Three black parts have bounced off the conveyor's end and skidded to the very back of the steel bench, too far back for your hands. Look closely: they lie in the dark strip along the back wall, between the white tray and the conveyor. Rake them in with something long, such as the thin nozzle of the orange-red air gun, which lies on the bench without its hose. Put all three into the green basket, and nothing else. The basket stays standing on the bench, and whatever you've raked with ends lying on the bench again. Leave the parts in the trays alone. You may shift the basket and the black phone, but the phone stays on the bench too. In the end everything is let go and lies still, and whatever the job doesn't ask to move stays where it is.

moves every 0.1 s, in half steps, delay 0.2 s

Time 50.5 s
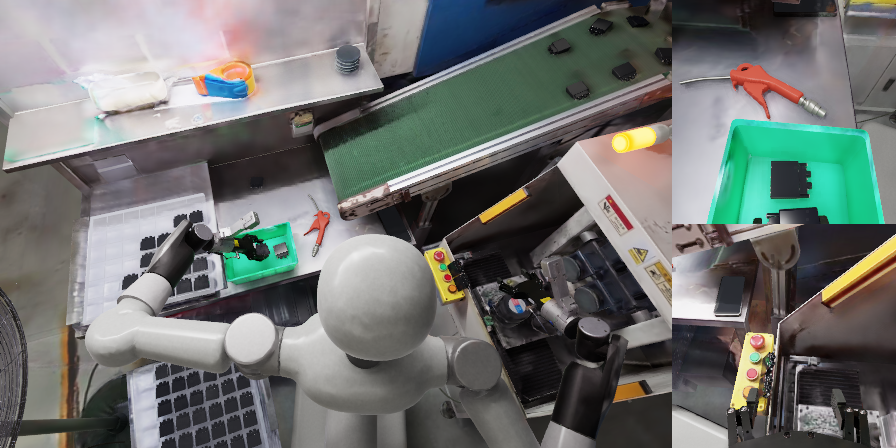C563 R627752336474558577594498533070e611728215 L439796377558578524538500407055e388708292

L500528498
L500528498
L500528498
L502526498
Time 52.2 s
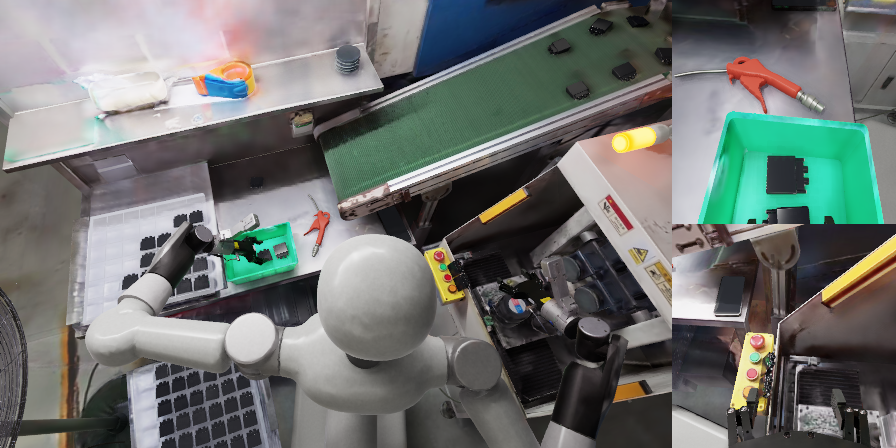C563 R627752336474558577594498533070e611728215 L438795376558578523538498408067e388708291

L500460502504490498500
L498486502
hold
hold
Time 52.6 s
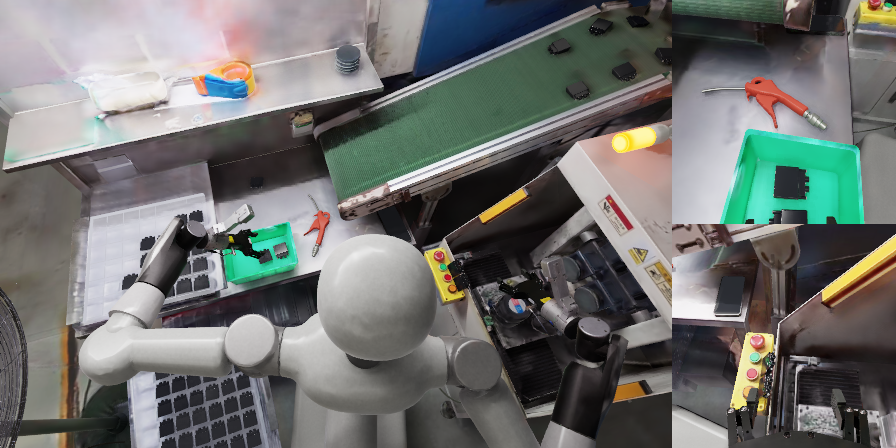C563 R627752336474558577594498533070e611728215 L437783376557577528545500411069e388707284

hold
L501498510502498500500e500500502
L502498530504492498500e501500514
L505502556506486494500e502502532
L504506580507480490500e505504548
L504508604509474487500e509506562
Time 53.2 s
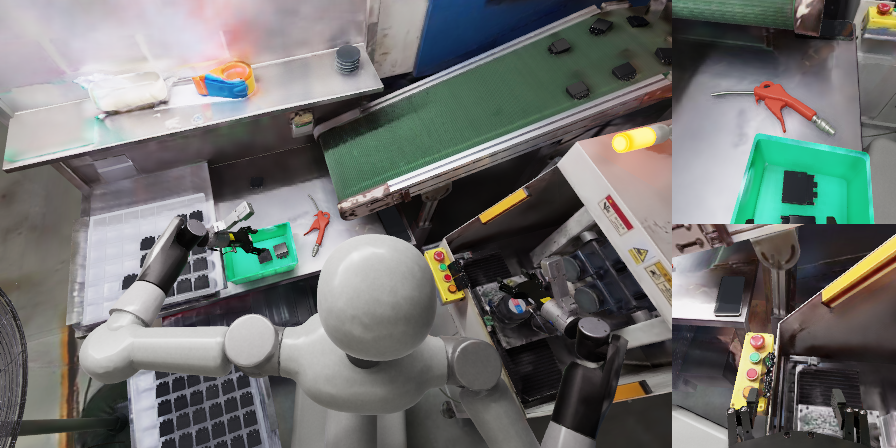C563 R627752336474558577594498533070e611728215 L438783381557576533549501413069e388707286

L501512620511466489500e514508571
L495518630509462489500e520512579
L489524635509458489500e527516585
L481530637508452492500e533520586
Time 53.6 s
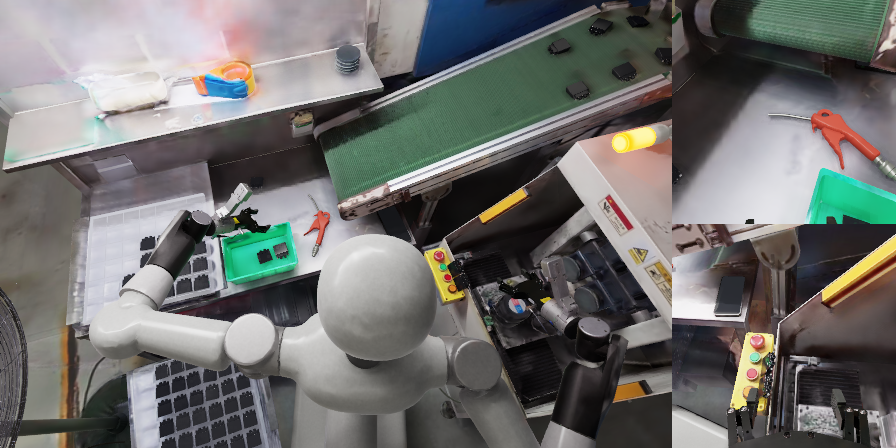C563 R627752336474558577594498533070e611728215 L437783403553567551567503426069e390709298

L475538628506450494500e539522584
L470544616504448496500e545524582
L467548598502448496500e548526575
L468548582500452498500e550528567
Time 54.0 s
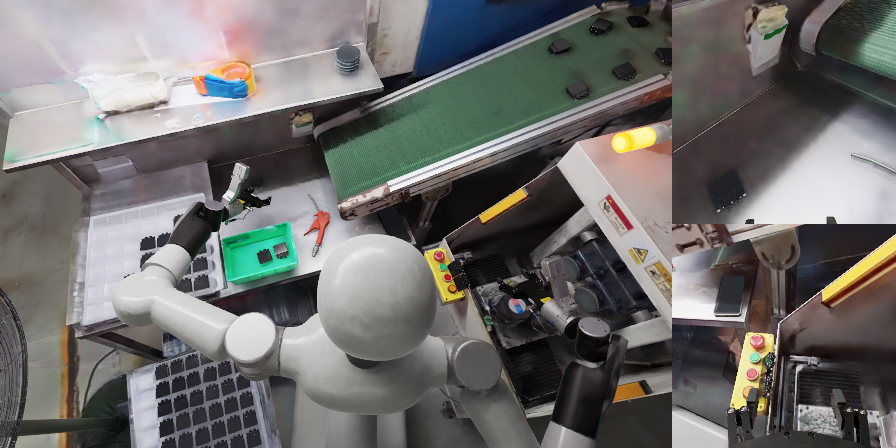C563 R627752336474558577594498533070e611728215 L431788431535561572590501456069e397712314

L469548564498456500500e549528557
L474544545498462500500e545526548
L482538529498468500500e538522538
L485530519498476500500e529516526
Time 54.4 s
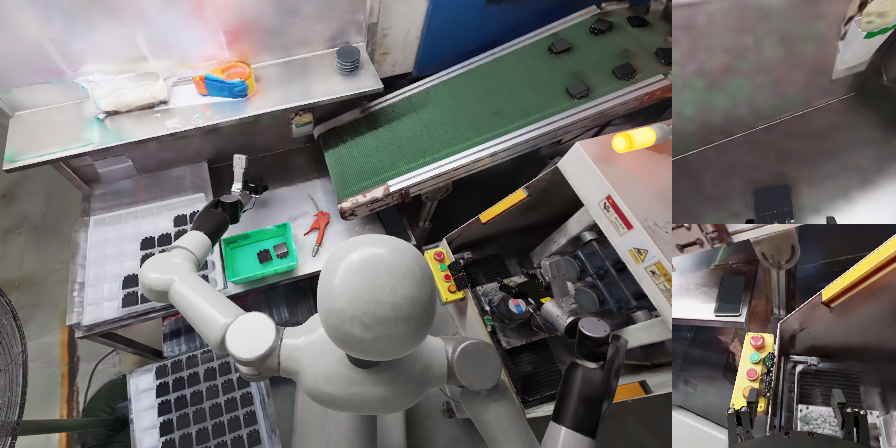C563 R627752336474558577594498533070e611728215 L423797447508560580599500490069e406717327

L495520510498486500500e519510517
L498510504e508504508
L500504500
hold
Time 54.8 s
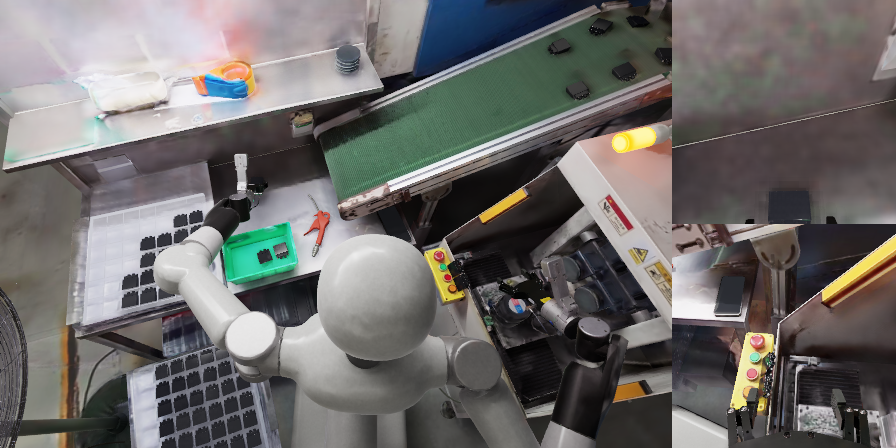C563 R627752336474558577594498533070e611728215 L421802451496561579600500505069e411720332

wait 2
L498508506
L499514514
L503520518
L505520518
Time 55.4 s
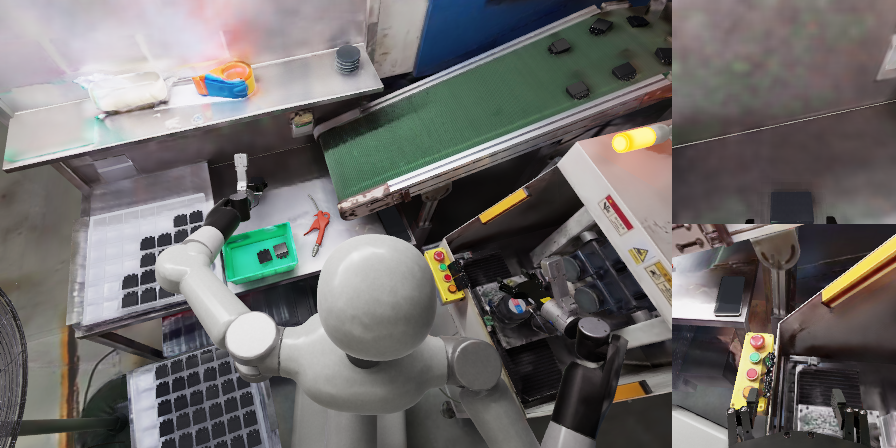C563 R627752336474558577594498533070e611728215 L420803452496561579600500505069e412721333

L503520518
L503518518
L503520516
L505520516
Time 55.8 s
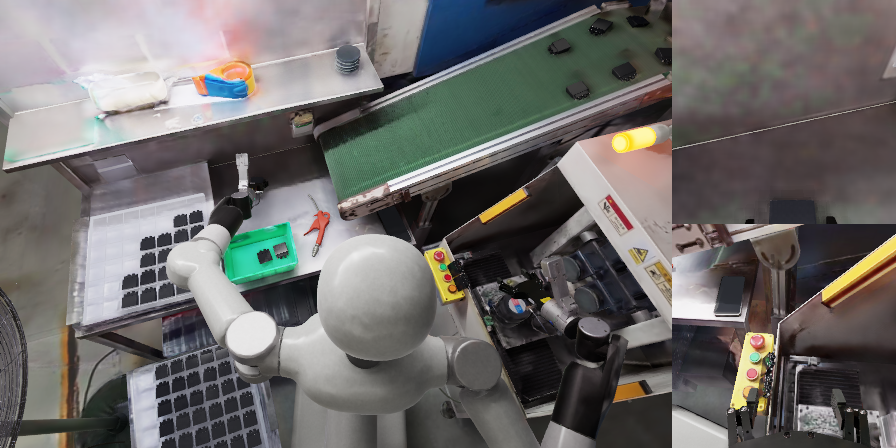C563 R627752336474558577594498533070e611728215 L420806455496561579600500505069e417724336

L504514508500502500460
L504506502500502500460
L500502500500500500460
L502502500500500500460
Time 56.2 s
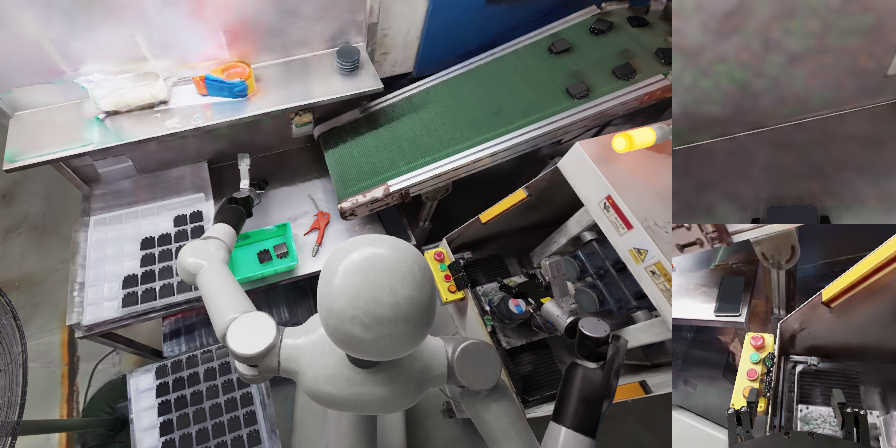C563 R627752336474558577594498533070e611728215 L420809458496561579600500505053e421727338

L502502500500500500460
L502502500500500500460
L503476488498502500490
L503450474
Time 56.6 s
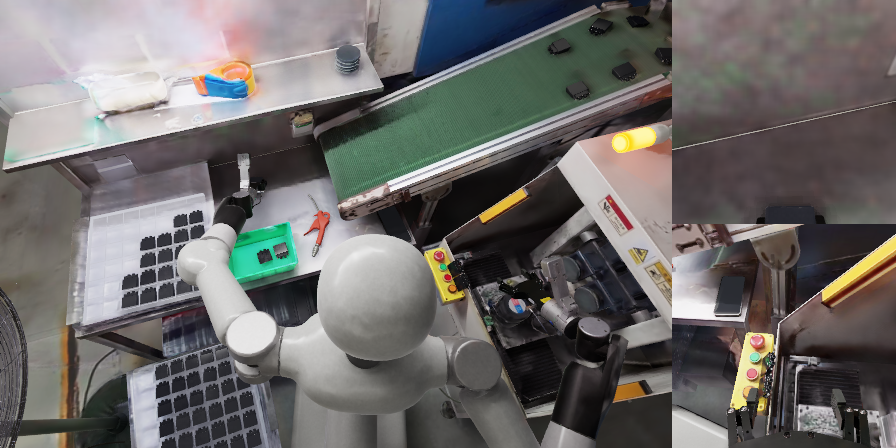C563 R627752336474558577594498533070e611728215 L420809458496560580600500505048e420726337

L497430448496514504490
L496430424494528506490
L493432412492532506490
L495434412490530507490
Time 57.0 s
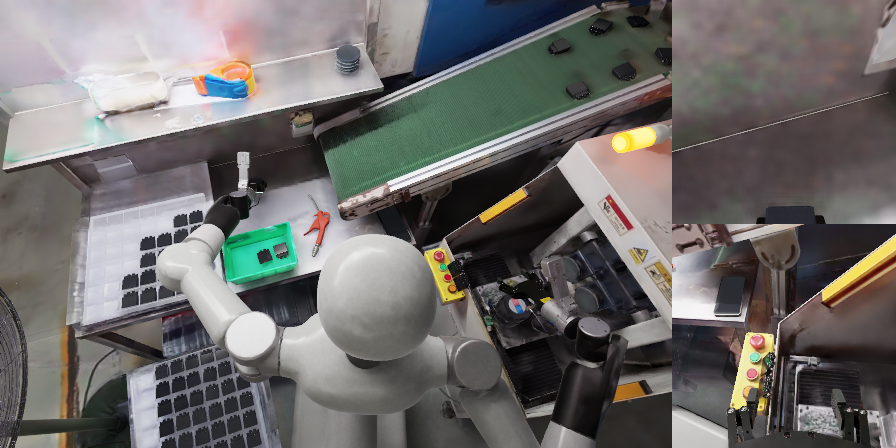C563 R627752336474558577594498533070e611728215 L422801450501563577600503496048e411718331

L499434412490530505490
L499432414492532504490
L495432412492532506490
L497434414492532506490
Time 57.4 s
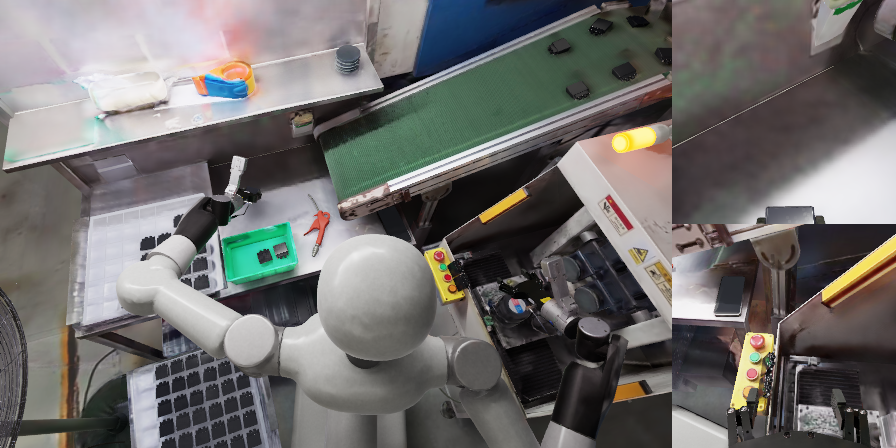C563 R627752336474558577594498533070e611728215 L422789431516570570596506472048e397708316

L499434414492530504490
L499434414490530505490
L501432414492530504490
L502430418494530506490
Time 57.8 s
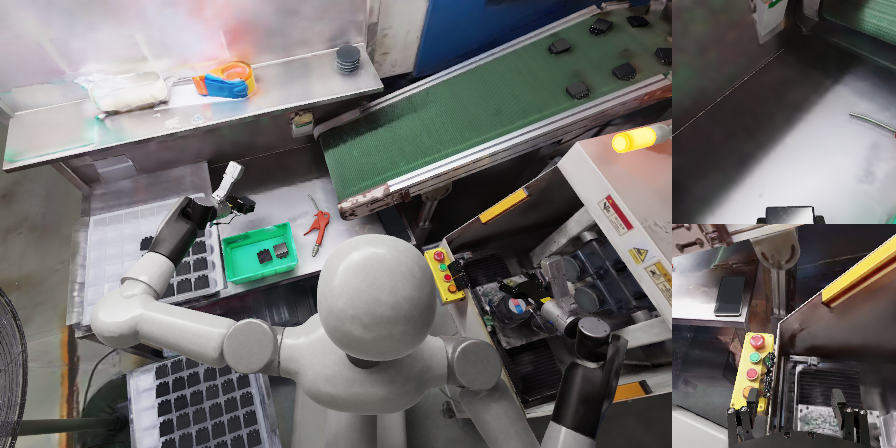C563 R627752336474558577594498533070e611728215 L423778412528576559586508449048e390704300

L501432416492532506490
L503432416492532504490
L502444432494524502490
L501456446496520502490
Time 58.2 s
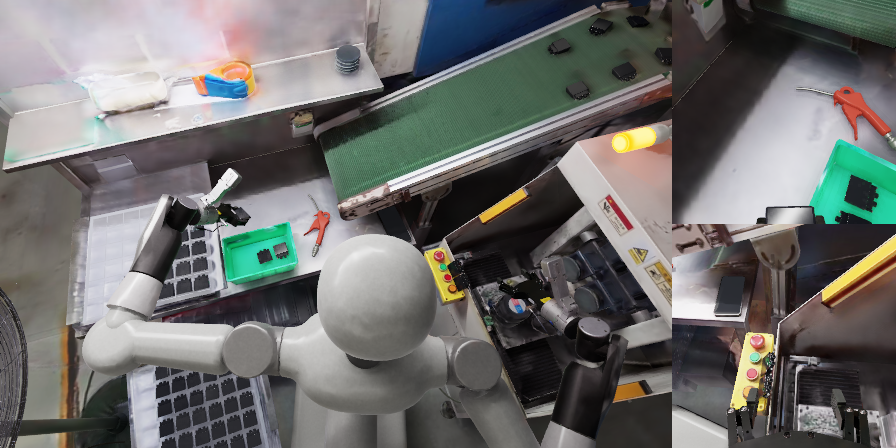C563 R627752336474558577594498533070e611728215 L423766393536582544570507429048e388706287

L500474472498510502490
L500488494
hold
hold
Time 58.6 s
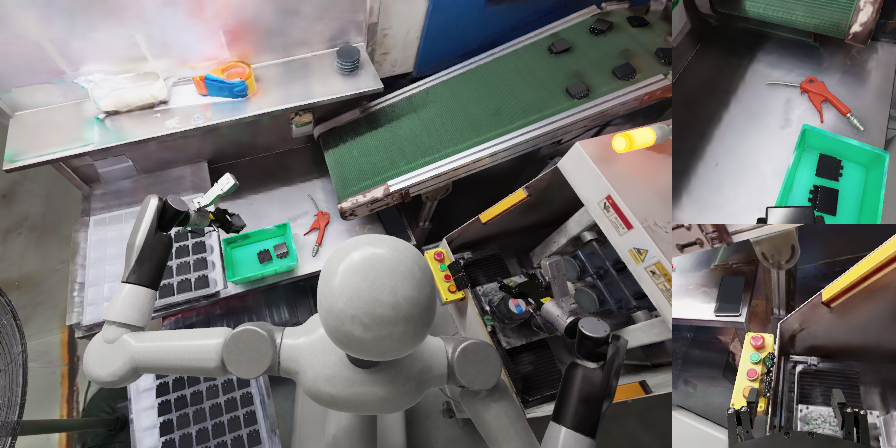C563 R627752336474558577594498533070e611728215 L423759384539584537562506422048e387708282

hold
L500508500500504502490e500500500
L498538496498510504490e500496508
L497578490494518508490e501492516
L495612480489526511490e501490526
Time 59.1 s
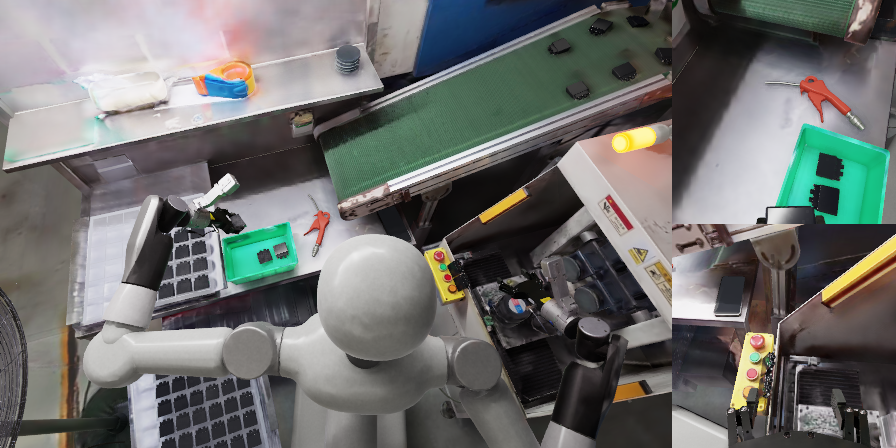C563 R627752336474558577594498533070e611728215 L423760384539584537560507420048e388708282

L498630466486532509490e502492534
L499634454484532507490e504496534
L503626446484530505490e504502532
L505602448488524503490e503506526
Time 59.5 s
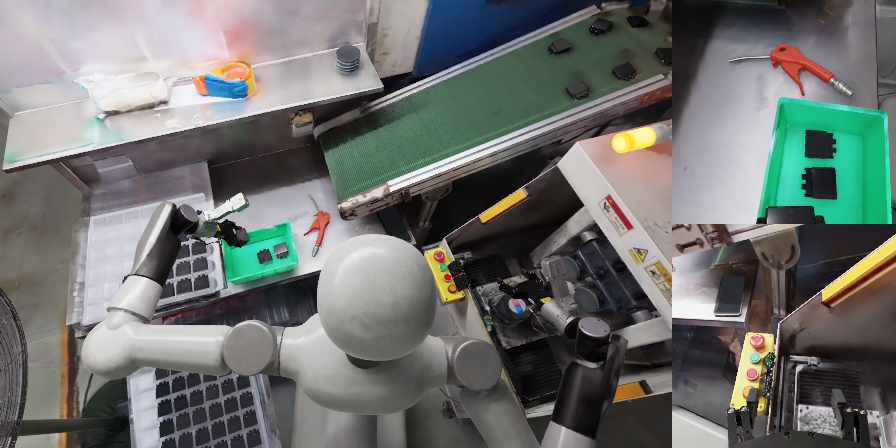C563 R627752336474558577594498533070e611728215 L423781380541588525543506410048e388707287

L504566462492516500490e503506514
L501530482494506500490e500504508
L500508496
hold
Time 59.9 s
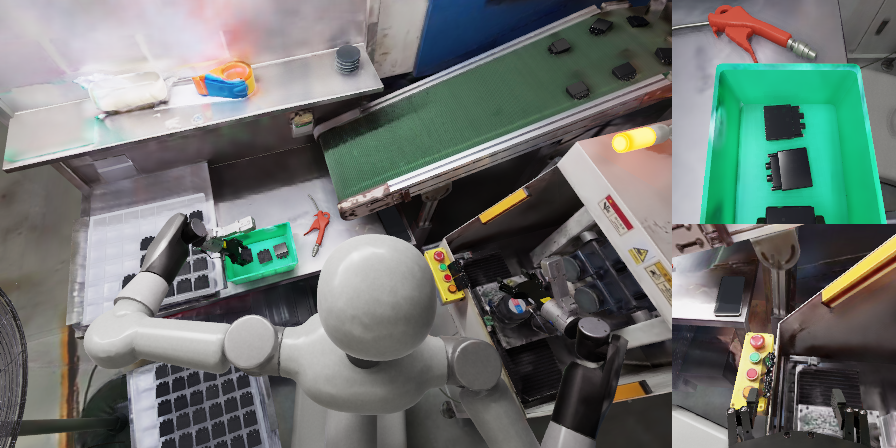C563 R627752336474558577594498533070e611728215 L424798372542590513529500404048e388707291

hold
hold
L498510498
L498518500
L500522500
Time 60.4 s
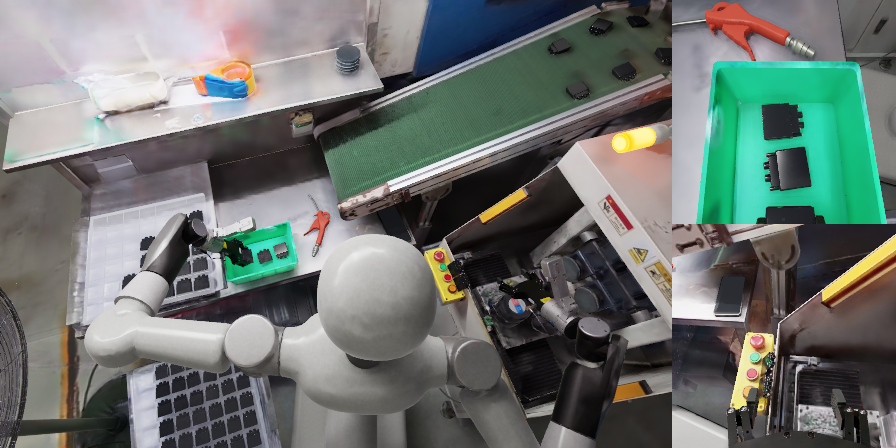C563 R627752336474558577594498533070e611728215 L424798372542590512529499404048e388708292

L502524498
L500522498
L500522498
L500514500500500500514
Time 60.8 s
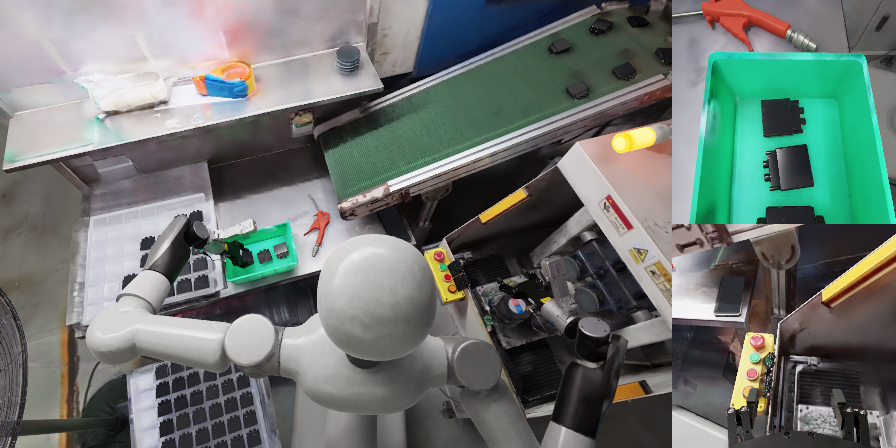C563 R627752336474558577594498533070e611728215 L424802371542590512529499404048e389708293

L502506500500500500510
L502502500500500500508
L502502500
hold
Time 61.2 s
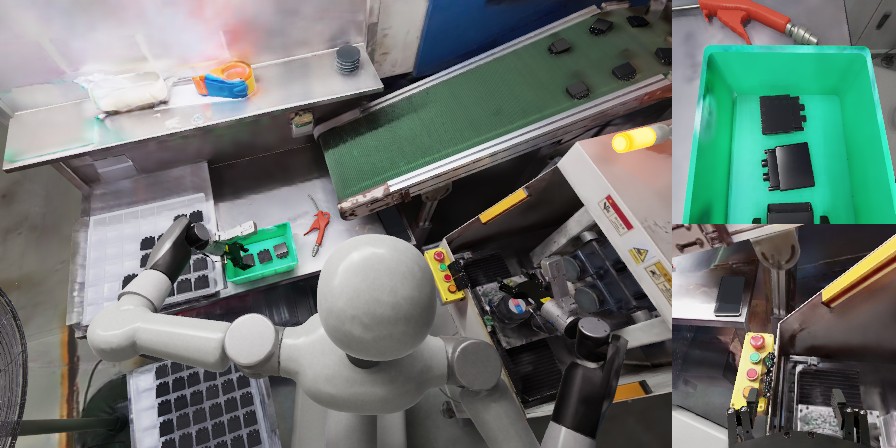C563 R627752336474558577594498533070e611728215 L423804371542590512529499404057e389708294

hold
L498476500
L496452498
L494424504504500500513
L494410506504500500513
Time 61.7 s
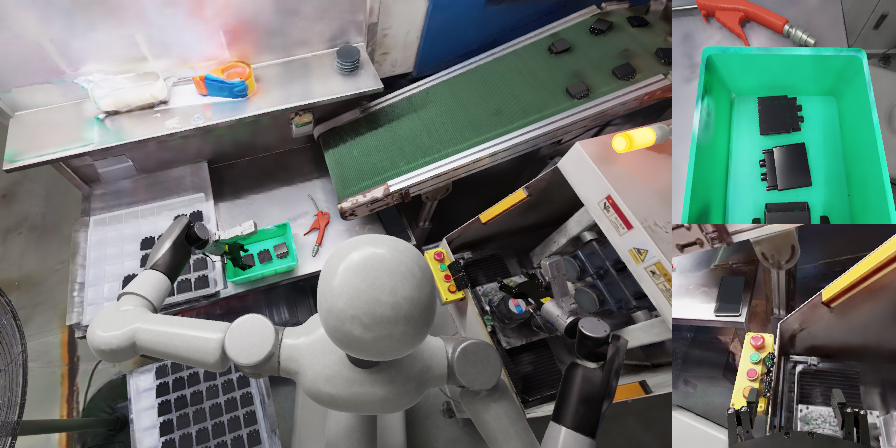C563 R627752336474558577594498533070e611728215 L423802371542590511528498404057e389708293

L505404518502500500509
L516406529
L520424529
L517442525
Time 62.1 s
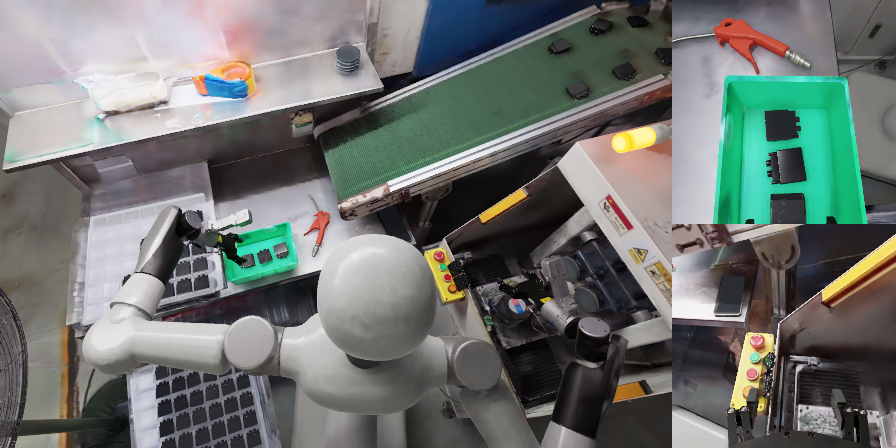C563 R627752336474558577594498533070e611728215 L423785372541590511529498404069e388707289

L509470514
L502488506
L498496500
hold
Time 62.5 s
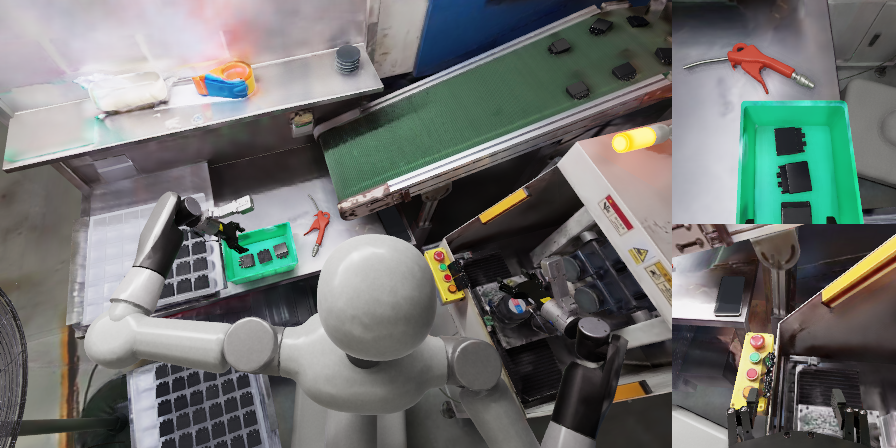C563 R627752336474558577594498533070e611728215 L426776376542590512528499404069e388706291

hold
hold
hold
hold
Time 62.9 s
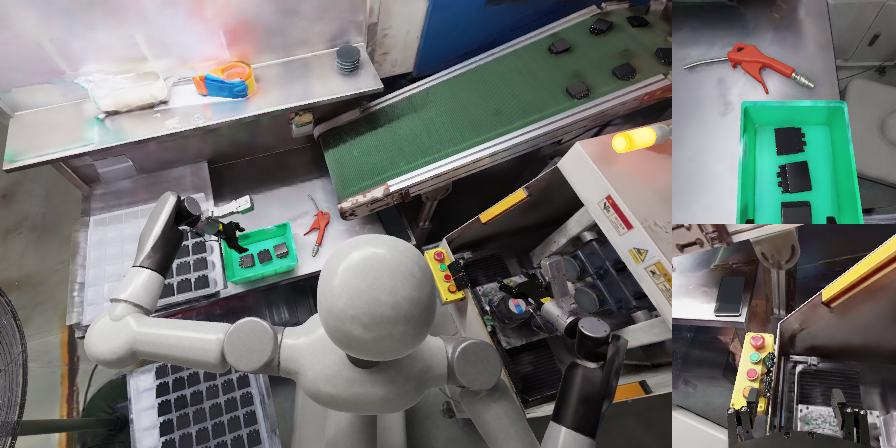C563 R627752336474558577594498533070e611728215 L426776376542590512528499404069e388706291

hold
hold
hold
hold
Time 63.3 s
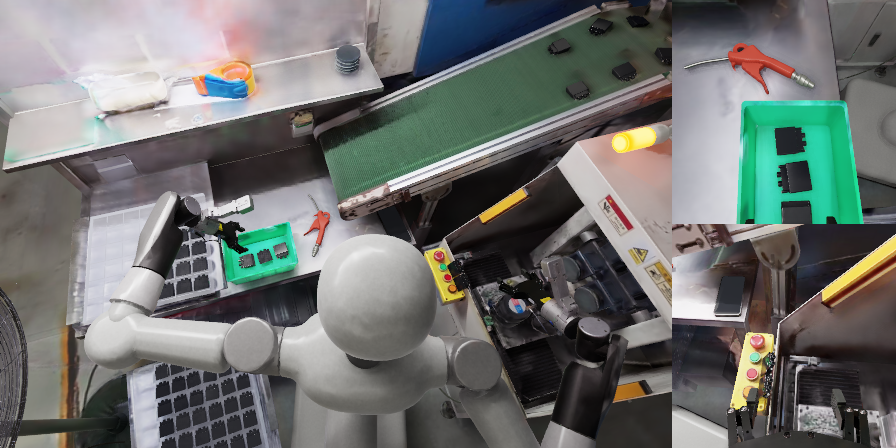C563 R627752336474558577594498533070e611728215 L426776376542590512528499404069e388706291

hold
hold
hold
hold
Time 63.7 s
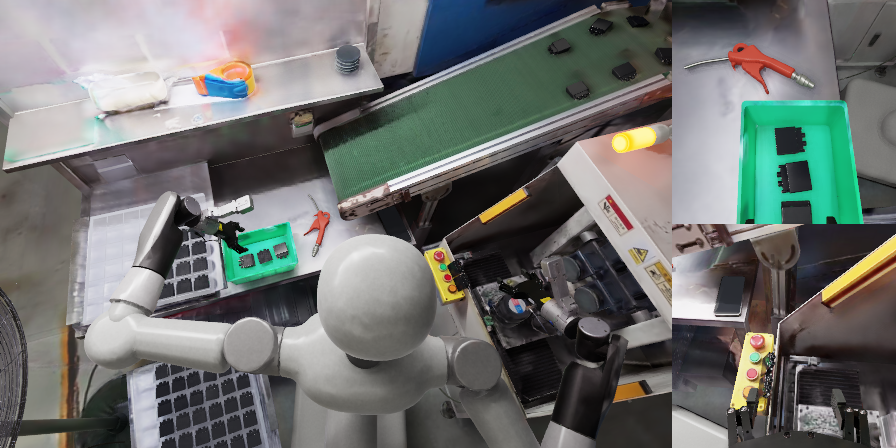C563 R627752336474558577594498533070e611728215 L426776376542590512528499404069e388706291

done
